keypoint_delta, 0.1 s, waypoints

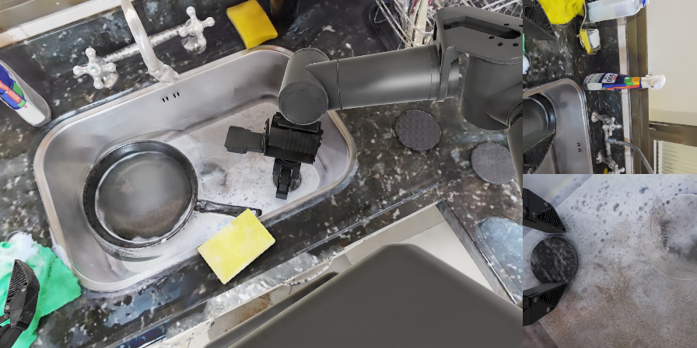R 56 815 290, 0 100 0, 20 0 98, 68. L -380 506 61, -19 29 94, 98 -1 20, 108. Camera 821, 0 94 34, 100 0 0

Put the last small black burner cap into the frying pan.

R501490499499501514495501488
